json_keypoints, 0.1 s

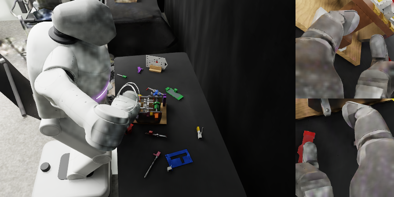R 266 -89 145, 30 75 -59, 72 23 66, 48, tips -51 -67 200, -48 -125 200, -24 -78 97, -5 -82 91, 16 -87 80. L 233 42 78, 98 -19 1, -19 -98 2, 23, tips -44 78 196, -43 108 195, -25 77 99, -5 79 94, 14 83 85. Camera 259 -829 1058, 8 68 -73, 99 -12 0
{"right": {"points": [229.3, -179.2, 215.2, 241.3, -96.5, 122.6, 289.8, -81.3, 167.2], "thumb": [-51.2, -67.3, 199.6], "index": [-48.2, -124.8, 200.4], "middle": [-24.3, -77.8, 96.6], "ring": [-4.5, -81.7, 91.4], "little": [16.2, -87.3, 80.4]}, "left": {"points": [115.3, 65.4, 77.3, 228.9, 21.5, 78.7, 237.1, 63.4, 77.9], "thumb": [-44.4, 78.3, 195.5], "index": [-42.9, 108.3, 194.8], "middle": [-25.3, 76.8, 99.3], "ring": [-5.3, 79.2, 94.0], "little": [13.7, 82.8, 84.6]}}

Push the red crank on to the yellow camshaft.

{"right": {"points": [220.5, -168.6, 219.9, 229.1, -89.1, 123.8, 282.8, -74.4, 166.4], "thumb": [-51.2, -67.4, 199.6], "index": [-48.0, -124.1, 200.3]}, "left": {"points": [115.3, 65.4, 77.4, 228.7, 19.9, 78.5, 237.5, 65.0, 77.8], "thumb": [-44.2, 78.8, 195.3], "index": [-42.8, 107.9, 194.6]}}
